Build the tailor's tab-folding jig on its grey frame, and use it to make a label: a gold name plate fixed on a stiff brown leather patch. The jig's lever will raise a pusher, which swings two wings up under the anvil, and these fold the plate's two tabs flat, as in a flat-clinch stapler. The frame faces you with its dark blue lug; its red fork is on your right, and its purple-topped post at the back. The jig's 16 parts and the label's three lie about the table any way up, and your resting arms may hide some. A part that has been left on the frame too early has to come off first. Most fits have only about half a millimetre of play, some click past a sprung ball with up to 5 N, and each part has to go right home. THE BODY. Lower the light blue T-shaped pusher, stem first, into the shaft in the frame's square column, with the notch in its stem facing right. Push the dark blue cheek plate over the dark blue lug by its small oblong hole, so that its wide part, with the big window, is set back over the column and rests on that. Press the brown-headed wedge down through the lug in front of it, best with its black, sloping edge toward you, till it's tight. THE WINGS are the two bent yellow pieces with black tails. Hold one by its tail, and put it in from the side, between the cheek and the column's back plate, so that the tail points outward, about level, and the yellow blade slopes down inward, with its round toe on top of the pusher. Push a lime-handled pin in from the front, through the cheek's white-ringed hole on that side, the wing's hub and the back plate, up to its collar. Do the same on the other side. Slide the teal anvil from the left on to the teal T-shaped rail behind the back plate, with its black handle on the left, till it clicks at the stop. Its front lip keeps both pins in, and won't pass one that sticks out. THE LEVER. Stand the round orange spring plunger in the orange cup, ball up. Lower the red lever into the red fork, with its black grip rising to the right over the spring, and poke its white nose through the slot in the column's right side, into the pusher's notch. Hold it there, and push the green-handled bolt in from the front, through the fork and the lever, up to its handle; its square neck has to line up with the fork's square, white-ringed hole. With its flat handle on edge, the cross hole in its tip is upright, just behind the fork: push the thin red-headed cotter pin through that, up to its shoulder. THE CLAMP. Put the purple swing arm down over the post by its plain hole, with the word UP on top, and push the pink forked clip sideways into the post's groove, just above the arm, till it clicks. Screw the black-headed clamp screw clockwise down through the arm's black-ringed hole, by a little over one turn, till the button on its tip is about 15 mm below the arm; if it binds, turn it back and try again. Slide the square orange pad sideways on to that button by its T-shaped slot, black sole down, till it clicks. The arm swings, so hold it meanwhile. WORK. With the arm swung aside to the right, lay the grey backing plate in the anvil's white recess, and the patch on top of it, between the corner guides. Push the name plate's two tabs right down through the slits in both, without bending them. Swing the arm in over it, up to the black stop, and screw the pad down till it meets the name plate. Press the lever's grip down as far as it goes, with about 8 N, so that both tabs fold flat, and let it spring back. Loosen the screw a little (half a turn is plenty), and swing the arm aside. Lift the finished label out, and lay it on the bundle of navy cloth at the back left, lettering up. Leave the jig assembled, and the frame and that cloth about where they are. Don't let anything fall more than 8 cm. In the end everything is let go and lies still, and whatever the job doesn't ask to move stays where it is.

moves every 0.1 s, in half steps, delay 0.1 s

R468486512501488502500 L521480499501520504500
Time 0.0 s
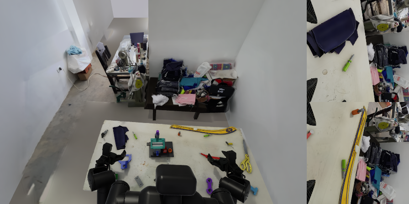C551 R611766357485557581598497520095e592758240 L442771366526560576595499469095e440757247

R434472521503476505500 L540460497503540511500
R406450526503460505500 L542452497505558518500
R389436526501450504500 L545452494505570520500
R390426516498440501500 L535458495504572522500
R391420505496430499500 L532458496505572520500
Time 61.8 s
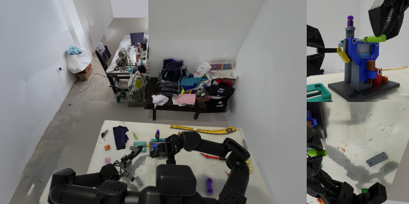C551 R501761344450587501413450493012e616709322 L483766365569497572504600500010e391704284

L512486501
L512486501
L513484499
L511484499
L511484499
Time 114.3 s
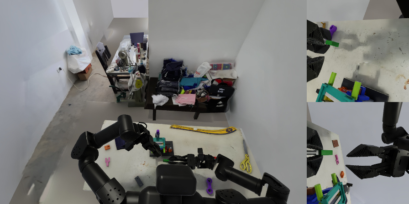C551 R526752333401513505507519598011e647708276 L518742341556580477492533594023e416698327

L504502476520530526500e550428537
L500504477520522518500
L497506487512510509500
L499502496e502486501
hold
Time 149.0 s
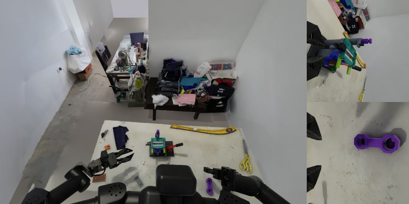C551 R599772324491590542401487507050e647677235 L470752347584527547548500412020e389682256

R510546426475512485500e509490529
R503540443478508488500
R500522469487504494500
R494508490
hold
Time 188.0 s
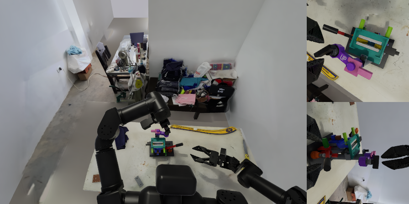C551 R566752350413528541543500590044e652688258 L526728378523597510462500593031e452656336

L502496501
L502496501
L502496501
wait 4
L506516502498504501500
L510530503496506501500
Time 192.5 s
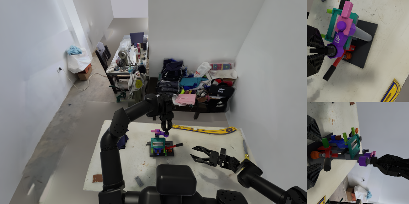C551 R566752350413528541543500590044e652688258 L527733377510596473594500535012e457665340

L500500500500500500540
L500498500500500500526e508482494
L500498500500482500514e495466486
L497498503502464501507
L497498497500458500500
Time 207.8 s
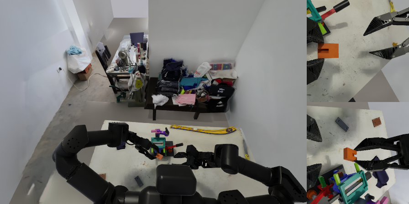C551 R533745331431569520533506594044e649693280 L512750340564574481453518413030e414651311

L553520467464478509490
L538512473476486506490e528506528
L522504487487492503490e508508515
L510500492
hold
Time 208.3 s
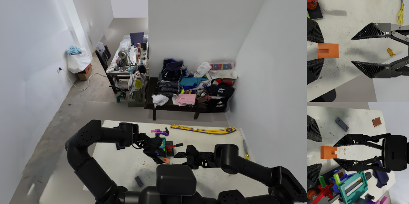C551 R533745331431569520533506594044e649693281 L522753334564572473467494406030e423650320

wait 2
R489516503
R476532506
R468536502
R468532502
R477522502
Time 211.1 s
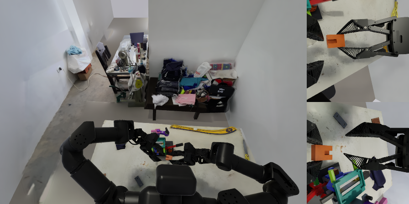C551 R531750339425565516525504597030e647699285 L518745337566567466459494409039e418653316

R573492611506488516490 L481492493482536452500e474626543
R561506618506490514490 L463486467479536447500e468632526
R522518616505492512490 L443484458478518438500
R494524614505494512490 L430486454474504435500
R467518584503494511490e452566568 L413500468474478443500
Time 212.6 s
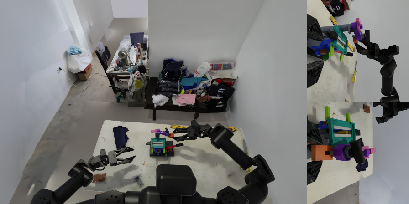C551 R536752378414550511512499599030e637712299 L473751347592517534534503406039e390698257

L482506505488480515500
L491502504494490509500
hold
hold
hold
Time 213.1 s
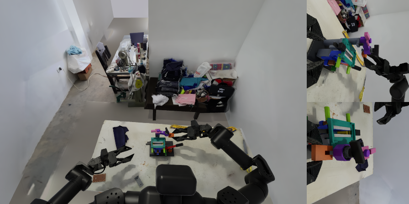C551 R536752378414550511512499599030e637712299 L470751349585527545546500411039e391694248

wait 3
R496500501500502500490
R491498502500506500490
R489498501
R490500499
R489502501
R487500501
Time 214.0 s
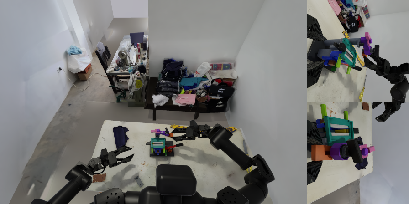C551 R534752379414550513514499599030e637712299 L470752349585527545546500411039e391694248

R492500500
R489498501
R489498501
R487498503
R487498503
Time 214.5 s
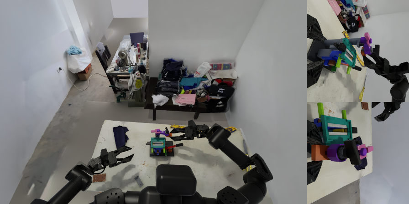C551 R532752379414550513514499599030e636713300 L470752349585527545546500411039e391694248

R491498502
R491500502
R489500501
R487498503
R487498503
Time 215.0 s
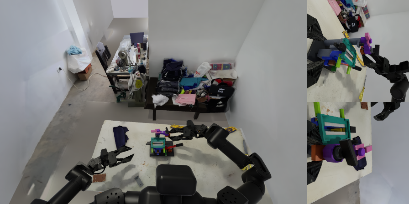C551 R529752379414550513514499599030e635714302 L470752349585527545546500411039e391694248

R491498502
R496498501
R498498501
hold
R498498499
R498498499
R498498499
R498498499
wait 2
R500498500500500500514 L499526479502522507506
R500500500500500500512 L501552459503542513506
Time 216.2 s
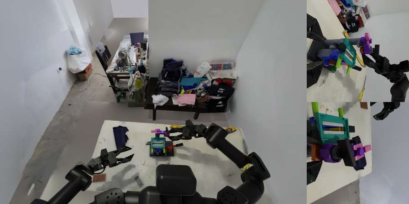C551 R528752380415550513514499599030e634714302 L470752348586528542543501410040e391694250

R500500500500500500510 L494570455503560519505
R506502502 L495570451504572522500
R519494499 L493568459506576522500
R530486498 L492564461506576522500
R551474489502504501500 L494562461506576524500
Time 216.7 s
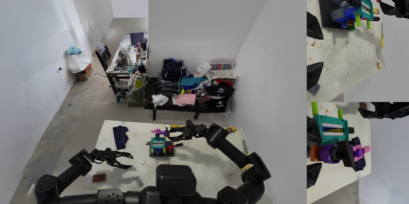C551 R529751379414550512514499599040e635713300 L469768334590543488483507402045e389696275

R566468479501506502500 L497560460506576524500
R584486450501518511500 L502556461504570522500
R591502425503528518500 L505554460503564519500e540524590
R600530407500530515500 L508542465502550515500e534524559
R601540405498528514500 L518530474502534509500
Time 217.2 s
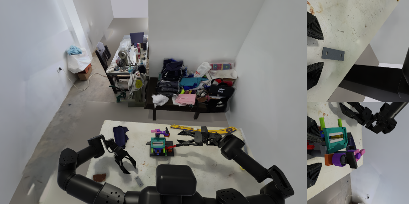C551 R546743369412538527528496596040e647703280 L469782324556559442428502431045e397698303

R590548413497524512500 L508518486501518504500
R579556422494520509500 L501506496501506502500
R558546439494514507500 L496502499
R545538456495510503500
R525522478
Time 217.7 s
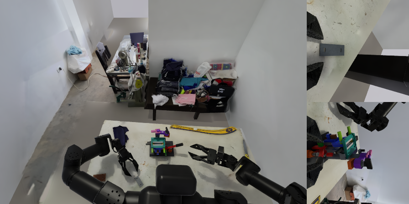C551 R563750351414528542544499590040e652686261 L471786321548561437420499439045e400700308

R510514492
R504504499
R504504499
R504504499
R502504499
R502504499
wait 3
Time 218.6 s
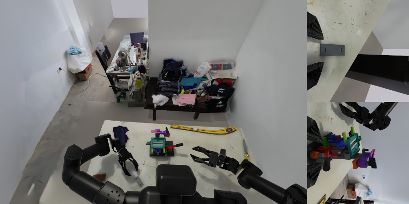C551 R566752349415529543545500589040e652684260 L471786321547562437420500440045e400700308

hold
L511516489501502498500
L521530477501504498500
L525534468
L524532465
L516522471
L510514478
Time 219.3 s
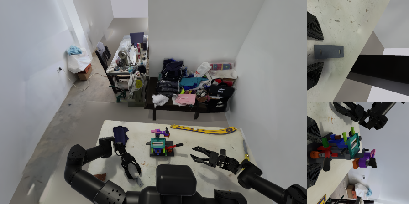C551 R566752349415529543545500589040e652684260 L476792316547562437419501441045e401702309

L508510488
L505508489
L502504492498500501460
L502502492498500501460
L501502496498500499464
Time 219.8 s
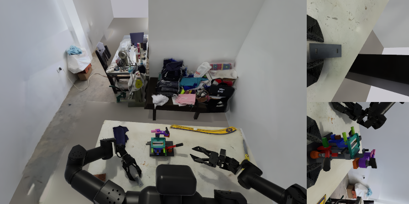C551 R566752349415529543545500589040e652684260 L477793314546562436419500441033e401703309

L501502498498500499472
L501502496498500499472
L501502496500498500472
hold
hold
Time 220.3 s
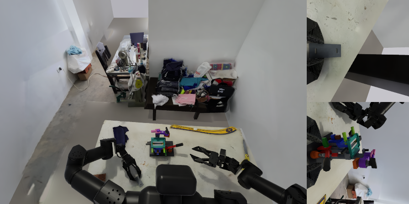C551 R566752349415529543545500589040e652684260 L477793314547561436419501441029e401703309

hold
hold
L502466501500498500490
L503432503500494500490
L530404535503482497490
L552392560505470495490
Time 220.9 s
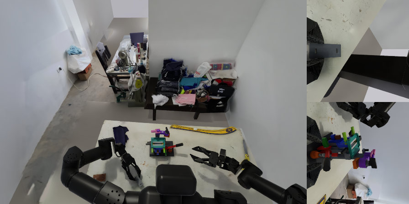C551 R566752349415529543545500589040e652684260 L478785315549561438422499437029e398700305

L565392574505466495490
L570398579505464495490
L570404584504460499490
L569408587504456501490
L568412593504448501490e497486495
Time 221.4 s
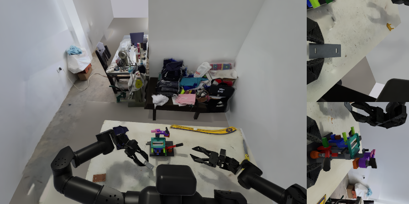C551 R566752349415529543545500589040e652684260 L495761334568561460449501414029e395693300

L567418597503440503490e499486502
L550452597501444502490
L536482597502454501490
L519508574501470498490
L507522550499484496490
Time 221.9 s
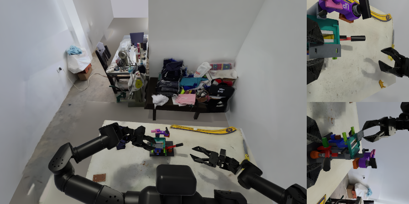C551 R566752349415529543545500589040e652684260 L507749359578562497495501400029e396690303

L502528530497492497490
L500530516
L500516508
L499506502
hold
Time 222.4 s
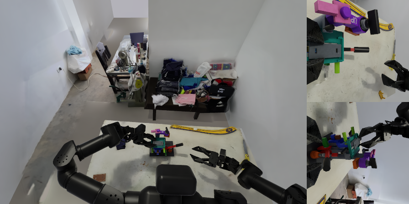C551 R566752349415529543545500589040e652684260 L508754365579561500500500400029e398691306

Le499510498
L501504502
L501508502e503498505
L501508504e503494505
L498504506
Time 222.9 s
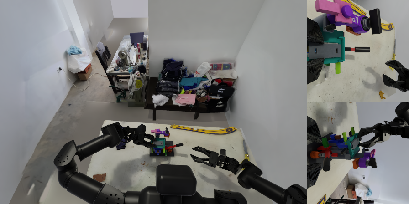C551 R566752349415529543545500589040e652684260 L508756365579561500500500400029e398692307

L501504504
L499504504
hold
hold
hold
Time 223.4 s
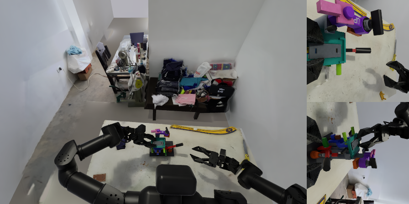C551 R566752349415529543545500589040e652684260 L508756366579561500500500400029e399692307

hold
hold
hold
hold
hold
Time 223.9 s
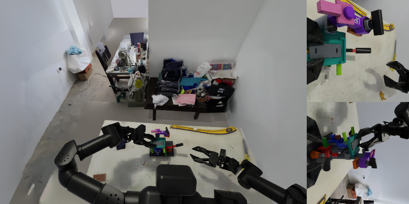C551 R566752349415529543545500589040e652684260 L508756366579561500500500400029e399692307

L500498500502500501514
L500498500500500500512
L500498500500500500509
L500498500
L498490499
L496480499
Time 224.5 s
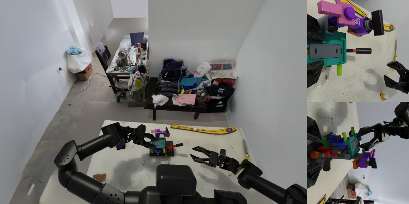C551 R566752349415529543545500589040e652684260 L508756366579562501501500400039e399692307

L498484499
L500492500
hold
hold
R527492476498502499500 L475478493
R555484451499504498500 L450460486
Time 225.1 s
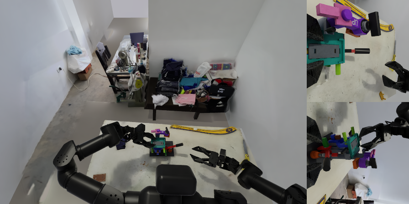C551 R566751349415528544545500589040e651682258 L507754365579562500500500400039e397691305

R582476427495510496500 L420462474511516505540
R596468414492514498500 L402474455522532512540
R603468410493520496500 L391500450524536519540
R605468413493524496500 L388520447525540521528
R604478408492528498500 L389536445525544523517
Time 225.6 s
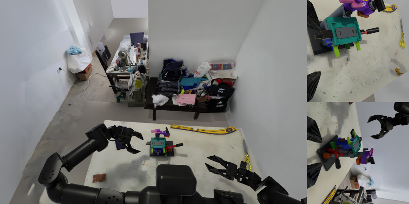C551 R588742330420530552555502583040e646661248 L483749355570570491475513404081e391690289

R606486407493532496500e463440475 L386546448524546525508
R603508404492532492500e473466476 L388552447524548525500
R598528398492530490500 L388556449526548526500
R587550401495524486500 L391562450528550526500
R581566408498520485500 L394564448529552524500
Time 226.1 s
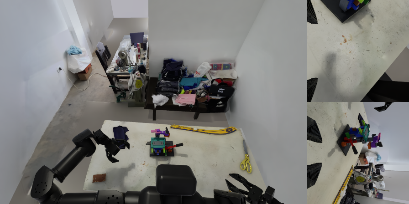C551 R613743305438537569575501566040e639651240 L454761341545588485431524432094e389692276

R572580418499516487500 L394566446529552522500e497486458
R564592424499512487500e510584441 L394566446531550523500e499480452
R559602437499508489500e510594449 L392564439524542525500
R559606450498508491500 L395558438520536524500
R554604469495506496500 L406546443514526525500
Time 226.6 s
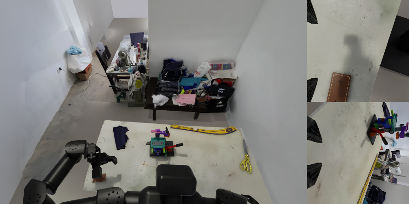C551 R631766283452546575582494557040e641668228 L426777328518598497404516477094e388690264

R549600478491506502500 L417536448506516522500
R533580494492504506500e503570490 L440528461503510518500
R517562507492504506500e488546470 L458522470500506515500e504490476
R513522520501508502500 L481512485500504508500e502488492
R505504514 L496504493
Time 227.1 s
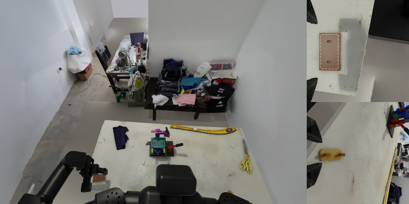C551 R641786279455551573585500552040e644686227 L408785318500600501401500489094e390690253

R501500504
hold
hold
R491512518500498500500 L501524498
R480526534 L501546498
R473526545e493516488 L504554495
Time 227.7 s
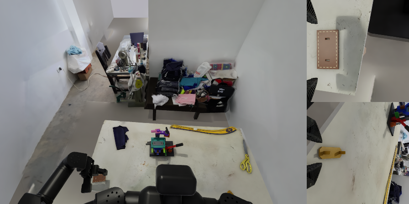C551 R641788281456551573586500552040e644687227 L408789318499600501401499490094e390689254

R471522544e491516481 L503550497
R486508538 L502538499
R491504525 L502528499
R494504513 L500514500
R494504509e492508485 L499506498
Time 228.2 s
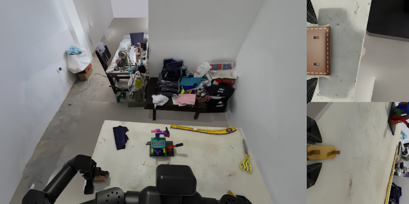C551 R636792289455551574585500552040e643690225 L408798318499600501401499490094e389691256

R495504503500498500460e489508480 L500502500500500500493
R498504499500500500460 L500500500500500500493
R499504498500500500469 L500500500500500500480
R501506498498500499474 L500500500500500500483
R501506498498500499474 L498500499498500499487
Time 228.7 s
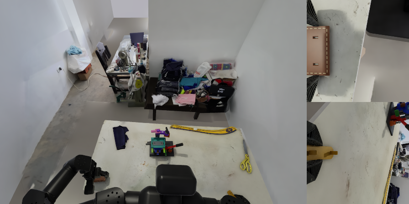C551 R635792290455549574585499552027e641691223 L408799318499600501401499490087e389691256

R501506498498500499474 L498500499498500499487
R501506498 L498502499500500500487
R501506498
R501506498
R501506498
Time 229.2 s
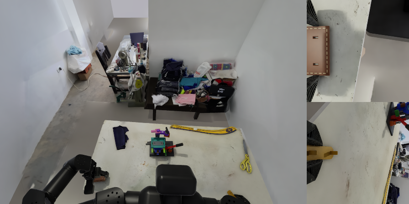C551 R635792290455549574585499553028e641690223 L408799318499600501400499490087e389691256

R501506498
R501506498
R501506498
R501506498
R501506498
R496476499499498502490 L508472500
R489446501503496503490 L516442500502500499490
R453434527509488506490 L554426515509502498490
R424436550512482509490 L587424522513502497490
R411438569512480509490 L608430530514504495490
R411444575506480508490 L609436534512506493490e497480518
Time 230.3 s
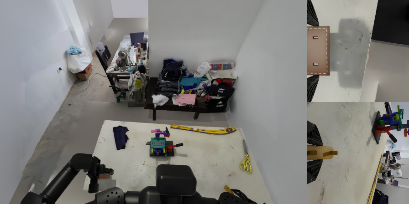C551 R625779297446542573580499560028e642683224 L421783320501600506401502490087e390689254

R410446579504478507490 L612438539511508491490e493482542
R408448579504478507490 L610442538508508492490
R406452580504478507490 L613448541506508491490
R405452584506476508490 L616450544505508491490
R404452586506476508490 L618452545502506494490
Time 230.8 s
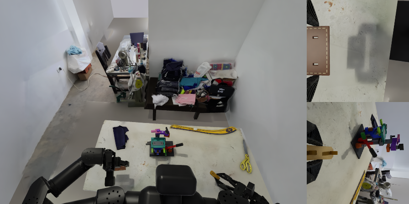C551 R603767317431537562568502574028e645679231 L450769331509599513401510494087e389688267

R402454585507476506490 L619454543501506496490
R402452585507476506490 L624458540499508498490
R402452585507476506490 L624460538496506499490
R409452577507480504490 L626464541494504500490
R417454569507482504490 L623468544493504504490e590532649
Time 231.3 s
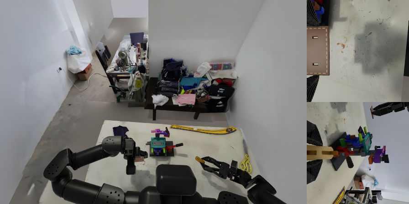C551 R580757338419532549552502585028e650684243 L481758341511599510401512496087e396692301

R438464552505486504490e509516556 L620474555492506508490e612532643
R453470537506490502490 L623482558490504508490
R474490513 L595492571493502511490
R487496503 L572498578495502511490
L538510564495502509490e568474541
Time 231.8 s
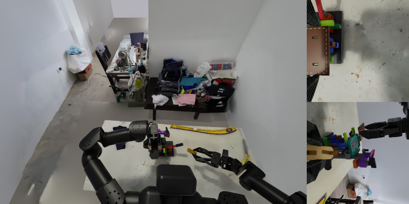C551 R568751348415529543545499589028e651687253 L508754357503600503400503499087e422696331

L518518546496502505490e539470523
L501520534
L501522519
L500514508
L500506500e500488500
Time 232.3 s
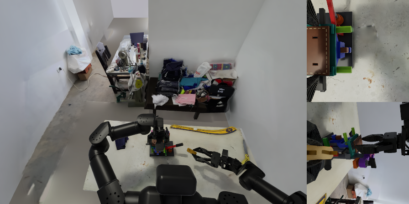C551 R568751348414529543545499589028e651688253 L511758366499600502400499500087e432693337

Le500488500
hold
hold
hold
L501502502
L503504503
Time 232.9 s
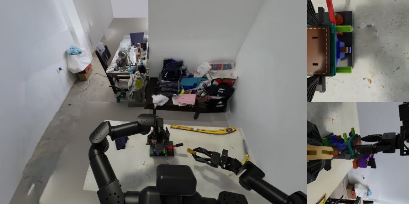C551 R568751348414529543545499589028e651688254 L511759366499600501400499500087e432692337

L502506501
L502510501e504482501
L500510500e504482501
hold
hold
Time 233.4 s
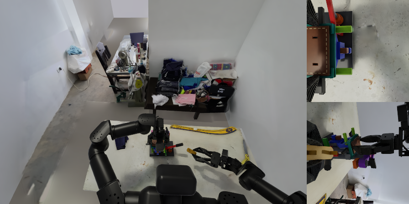C551 R568751348414529543545499589028e651688254 L512760367499600501400499500087e432690338

hold
hold
L500500500500500500514
L500498500500500500508
L500498500500500500506
hold
